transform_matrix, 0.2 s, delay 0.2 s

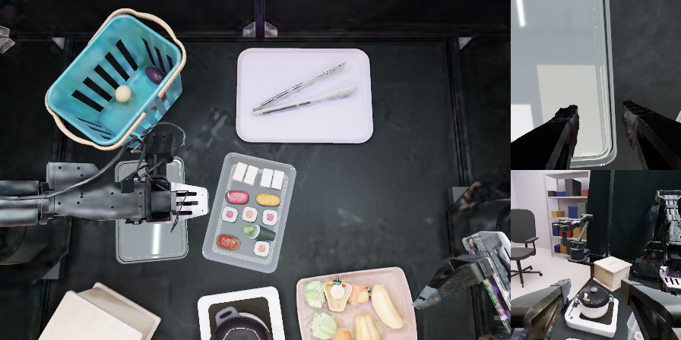R -108 -197 300, -37 93 0, 93 37 3, 55. L 44 160 67, 5 2 -100, 5 -100 -2, 24. Camera -4 -1 707, 18 1 -98, 1 -100 -1
right matrix: -0.026 0.927 -0.374 -0.108 -0.013 0.374 0.927 -0.197 1.000 0.029 0.002 0.300; gripper: 0.055
left matrix: 0.997 0.050 0.055 0.044 0.049 -0.999 0.022 0.160 0.056 -0.020 -0.998 0.067; gripper: 0.024

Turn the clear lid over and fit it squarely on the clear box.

left matrix: 0.996 0.090 0.000 0.049 0.090 -0.996 -0.003 0.151 0.000 0.003 -1.000 0.023
